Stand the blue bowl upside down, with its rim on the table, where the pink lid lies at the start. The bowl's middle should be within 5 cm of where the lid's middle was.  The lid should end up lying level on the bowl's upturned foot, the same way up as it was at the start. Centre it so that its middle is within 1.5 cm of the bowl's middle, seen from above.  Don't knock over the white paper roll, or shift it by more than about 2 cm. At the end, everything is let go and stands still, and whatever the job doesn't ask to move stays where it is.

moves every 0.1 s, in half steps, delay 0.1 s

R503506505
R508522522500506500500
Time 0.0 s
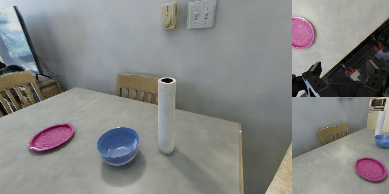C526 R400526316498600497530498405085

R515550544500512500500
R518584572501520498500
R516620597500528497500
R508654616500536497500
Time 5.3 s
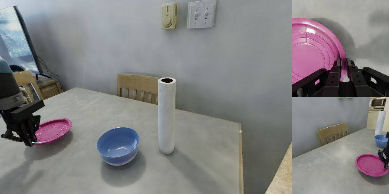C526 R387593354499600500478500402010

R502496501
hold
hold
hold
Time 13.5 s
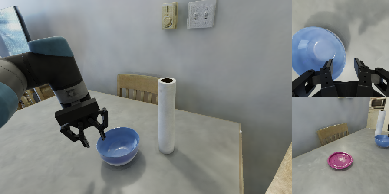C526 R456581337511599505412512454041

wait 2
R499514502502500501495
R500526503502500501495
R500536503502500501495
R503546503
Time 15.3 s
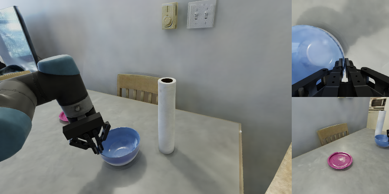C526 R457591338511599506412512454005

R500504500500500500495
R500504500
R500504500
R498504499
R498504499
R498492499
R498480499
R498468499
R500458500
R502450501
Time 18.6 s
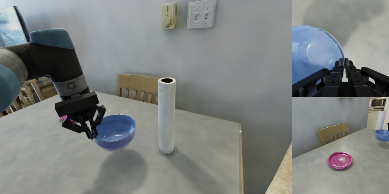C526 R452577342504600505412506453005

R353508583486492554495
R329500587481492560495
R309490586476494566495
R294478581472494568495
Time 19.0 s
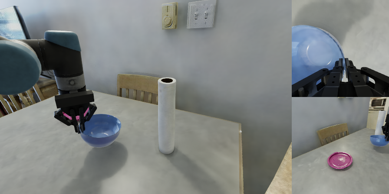C526 R434578352481598499415484450005

R284464572466496568495
R280452564463498566495
R282442553459498562495
R291434542457498558495
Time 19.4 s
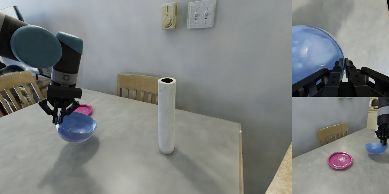C526 R408573361455588486424455453005

R304428532456500552495
R325428523457500545495
R348434517461500538495
R379444511467500530495
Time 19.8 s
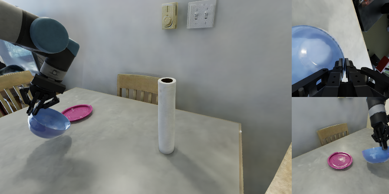C526 R385564365438574472436433463005

R411458507475500521495
R444474505483500514495
R467486502491500508495
R483494502493500505495
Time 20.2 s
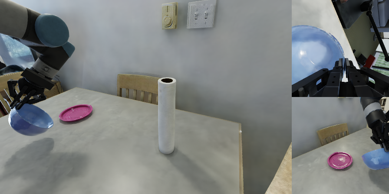C526 R375559365433565465442424469005

R492500501
hold
hold
hold
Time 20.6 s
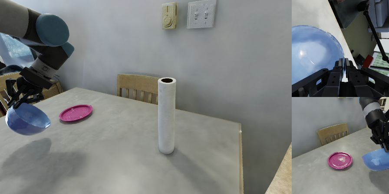C526 R374559366432564465443423470005

hold
R500508500493500515495
R503514500486500530495
R503520500477500543495
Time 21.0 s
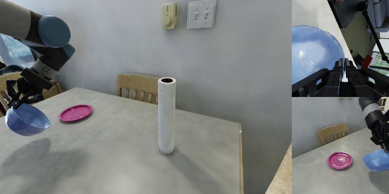C526 R374560366430561463445421472005

R504522501472500552495
R504524501471500557495
R506524502470502558495
R506526502470502561495
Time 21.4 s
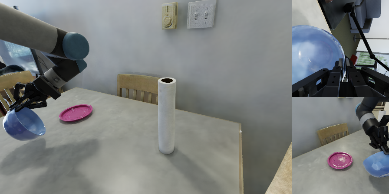C526 R374562366419540457464408482005

R506526502470502561495
R507526501469502562495
R507526501469500562495
R509526502467500561495
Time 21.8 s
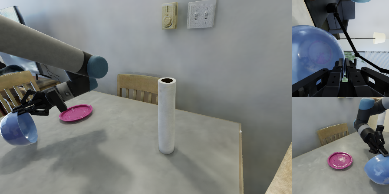C526 R374566366412512454489401495005

R509526502467500561495
R515528507473500551495
R522528511480502540495
R528528513484502531495
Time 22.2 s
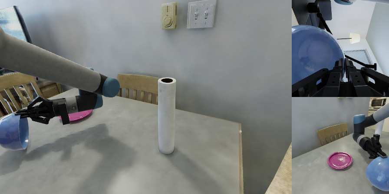C526 R375569366412485454513401507005

R525522510491502521495
R529520512494500513495
R533518514498500506495
R538518516
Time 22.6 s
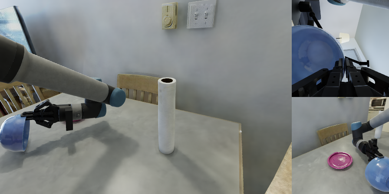C526 R378572368414476455521403512005

R541518519
R544520519
R544522519
R544522519
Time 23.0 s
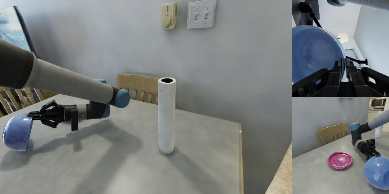C526 R383573371414476455521403512007

R544522519503500497493
R537518515
R535514514505500494492
R534512513505500491492
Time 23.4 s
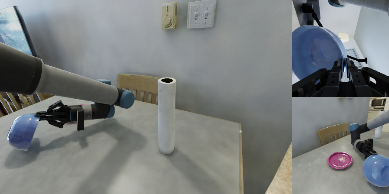C526 R387576373414477455520403512009

R534512513509500486514
R534512513510500482506
R534518513514500477506
R535522514516500472505
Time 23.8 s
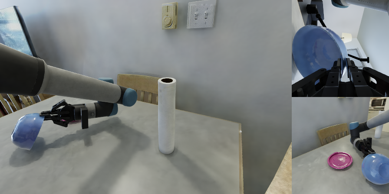C526 R391577375413482455515402509013

R535524514518500468509
R537522515520500467500
R534522515518500468513
R534524515517500470512
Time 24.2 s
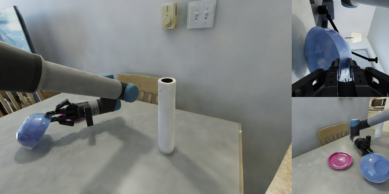C526 R394580376411496454503400503019

R531522513515500473521
R528520510513500475518
R522518508515500476529
R519518505515500476526
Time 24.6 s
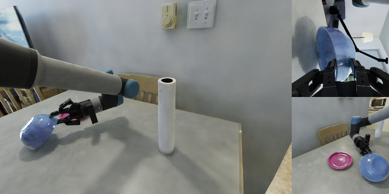C526 R397584378412508454493400497036

R513516503515500476534
R510516501514500477530
R506518499512500476537
R504518498512500476530
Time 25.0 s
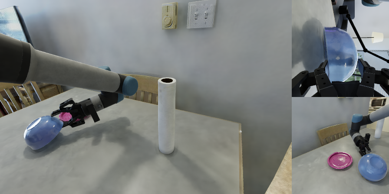C526 R398587379413518455484402492063

R503526497513500475522
R501532498515500473515
R501526498512500479507
R507524501510500482500
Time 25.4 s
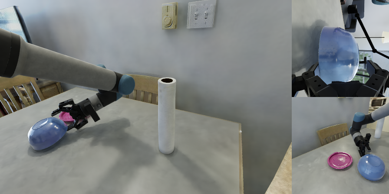C526 R398591378415529456474404487085

R515520504509500486500
R525512510506500489500
R533506514505500494500
R540500518
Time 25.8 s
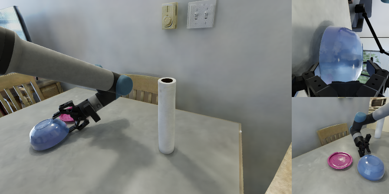C526 R400593379417534457469406485085

R545500521
R541498519
R538488516
R533480514503498497500
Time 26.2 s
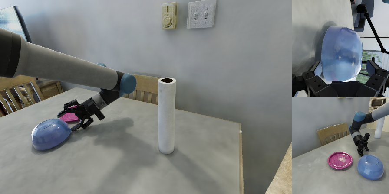C526 R404593382417535457469406484085

R531472513
R524464509504498493500
R519458505505500491500
R513454503505500488500
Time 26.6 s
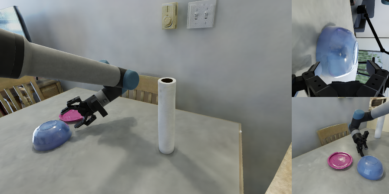C526 R407590383418537457467407483085

R510448501507500485500
R508446499507500485500
R508446499508500484500
R506450499509500486500
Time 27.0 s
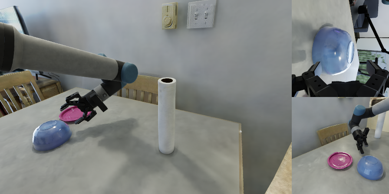C526 R408585384420542458462409481085

R506462499506500489500
R503474500505500494500
R503482500
R501488498
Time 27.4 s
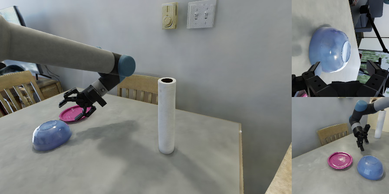C526 R409581384421546459459411479085

R501490498
R501492498
R501492498
R503494500
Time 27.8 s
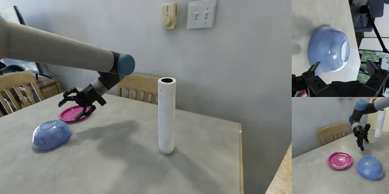C526 R409580384421546459459411479085

hold
hold
hold
hold
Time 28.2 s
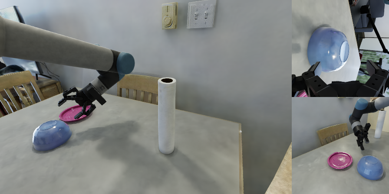C526 R409580384422547459459412478085

hold
R500506503500500497500
R502514510502498491500
R505530519504494483500
R506546534510492472500
R509560549514488462500
R512570567518488450500
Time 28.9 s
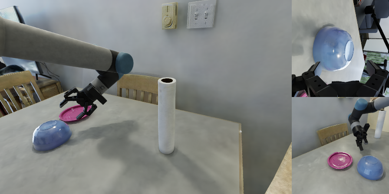C526 R410584386427554459452416475085

R516574584523488441500
R519572602527488434500
R522566617533490429500
R523556631537494427500
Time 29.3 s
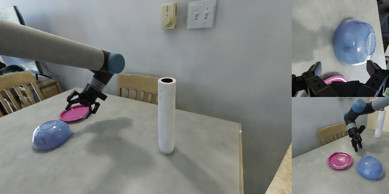C526 R412593396445574462435433465085

R520542642540498427500
R518526647543500429500
R513510646544504432500
R507494641544506438500
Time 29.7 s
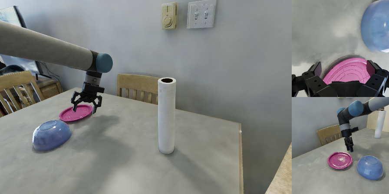C526 R415598413471592475419463455085

R503484630543506445500
R499476614540508452500
R496474593534506463500
R493478567525506474500
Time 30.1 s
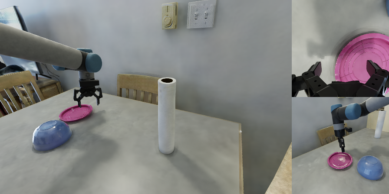C526 R416596429492599493412490453085

R493484543517504483500
R492492525510502491500
R494496513504500495500
R495498506
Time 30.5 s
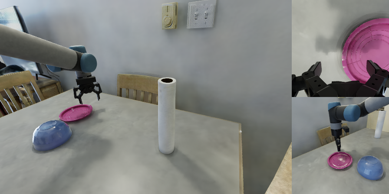C526 R416594434499600500411499454085

R496500502
R496500502
R497502500
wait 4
R498514499500500500460
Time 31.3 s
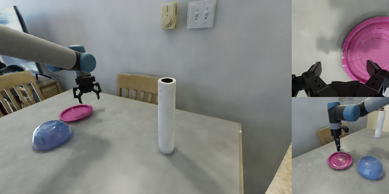C526 R416594434500600500411500453085

R498526499500500500460
R498538499500500500460
R500548497
R498554496500500500461
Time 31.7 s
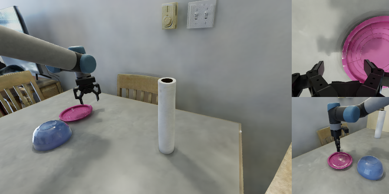C526 R416596434500600500411500453060

R498546496500500500476
R498538496500500500481
R498530496500500500481
R500524497500500500461
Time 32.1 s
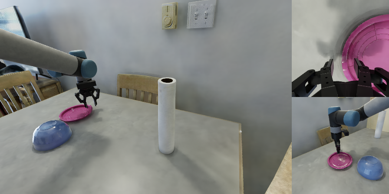C526 R416600434500600500412500453036

R500518497500500500464
R500514497500500500470
R500510497499500502474
R500496497499500502484
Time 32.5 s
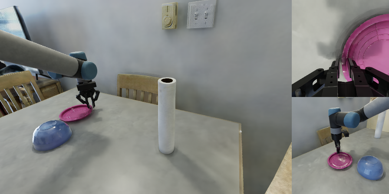C526 R416602434500600500412500453012

R500484497499500502489
R500472497499500502489
R500460500500500500489
R502450501
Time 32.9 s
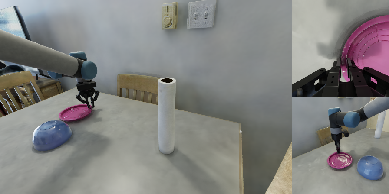C526 R415601433499600499412499453011

R502444501
R502442501
R502440501
R502448501
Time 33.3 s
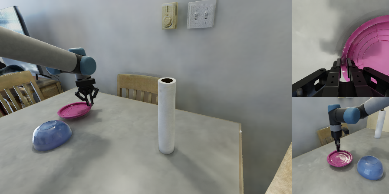C526 R415595433499600499412499453011

R503448503
R503446503
R503444503
R503440503
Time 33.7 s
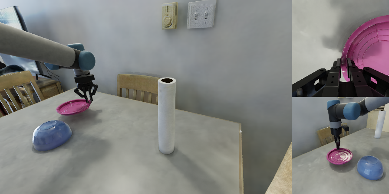C526 R415590433499600499412499453011

R502438501
R502438501
R502438501
R502438501
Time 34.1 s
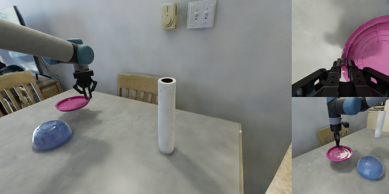C526 R415585433499600499412499453011

R502446501
R502458501
R503470503
R503478503
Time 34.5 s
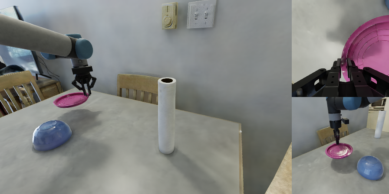C526 R415580433499600499412499453011

R503484503
R502486501
R502488501
R502488501
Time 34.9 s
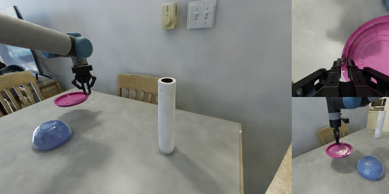C526 R415579434500600499412499453011

R502492501
R502494501
hold
hold
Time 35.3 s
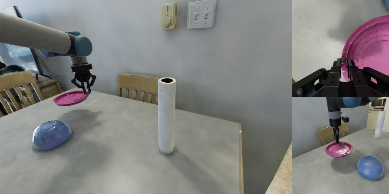C526 R415578434500600500412500453011

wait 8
R501502493
R502502473
R502500444
R502498410
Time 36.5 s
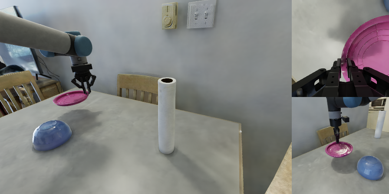C526 R416578432500600500412500453011

R500496375
R494498344
R485500321
R477506306
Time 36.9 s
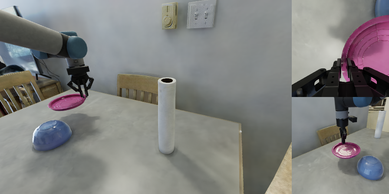C526 R416578417500600500411500453011

R468510304
R465512314
R464514337
R470512376
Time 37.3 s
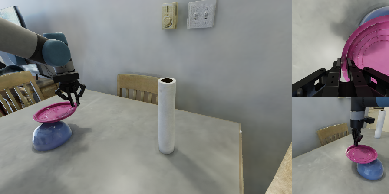C526 R412579394500600500411500453011

R478508417
R486504452
R492502475
R496500489
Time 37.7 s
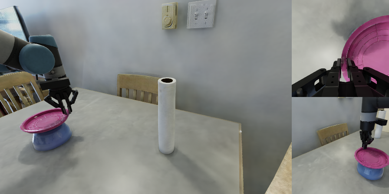C526 R410580385500600500411500453011

R497500495
hold
hold
hold
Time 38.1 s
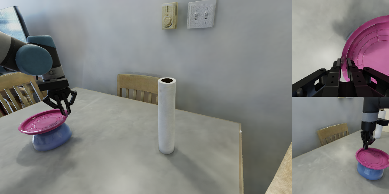C526 R409580384500600500412500453011

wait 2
R502510501
R502522501
R502526501
R500528500
R500522500499500502515
